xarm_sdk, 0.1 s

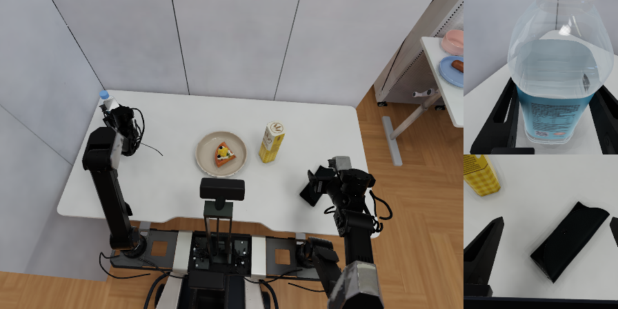R 215 -326 187, 81 6 -58, 8 -100 0, 96. L 490 478 90, 74 64 -22, 65 -76 -3, 58. Camera -147 -25 952, 47 1 -88, 5 -100 2
right.set_servo_cartesian([214.9, -326.3, 187.3, 179.7, -54.6, 4.7])
right.set_gripper_position(845)
left.set_servo_cartesian([489.7, 477.9, 90.3, -172.3, -77.2, 33.1])
left.set_gripper_position(504)

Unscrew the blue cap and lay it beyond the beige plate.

right.set_servo_cartesian([214.9, -326.3, 187.3, 179.8, -54.6, 4.6])
right.set_gripper_position(850)
left.set_servo_cartesian([491.5, 477.9, 107.7, -178.1, -79.5, 38.8])
left.set_gripper_position(151)
